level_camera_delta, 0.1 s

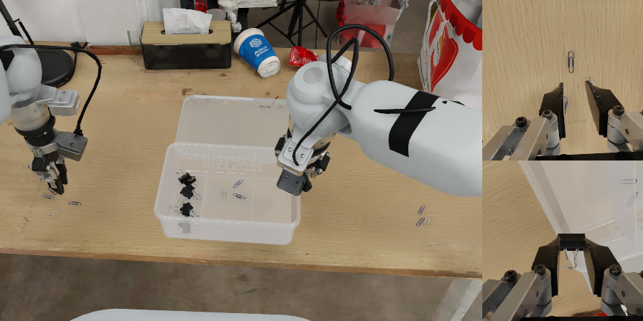R 112 742 614, -1 94 35, -91 -15 39, 24. L -348 808 632, 0 100 0, -6 0 -100, 20. Camera 865, 1 75 66, 100 -1 0

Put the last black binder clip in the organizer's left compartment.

R462499505503498502476 L500500500500500500499
